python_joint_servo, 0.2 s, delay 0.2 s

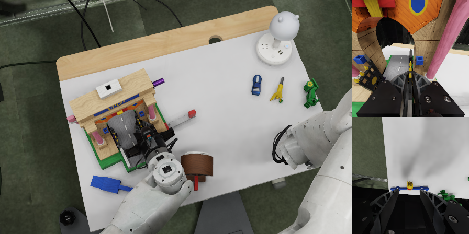R joints 4 -42 -85 -91 26 31 6, 264 -521 78, 11 -47 -88, 98 21 1, 47. L joints 74 -94 -31 -58 -37 -7 60, 458 -27 96, 86 17 -49, 20 -98 1, 6. Camera 83 -37 1230, 31 -8 -95, -26 -96 0
right.servo_j([0.065, -0.730, -1.488, -1.591, 0.458, 0.549, 0.100])
right.gripper.move(0.047)
left.servo_j([1.298, -1.644, -0.533, -1.013, -0.653, -0.123, 1.051])
left.gripper.move(0.006)

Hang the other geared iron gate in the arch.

right.gripper.move(0.048)
left.servo_j([1.293, -1.660, -0.533, -0.959, -0.653, -0.153, 1.029])
left.gripper.move(0.000)
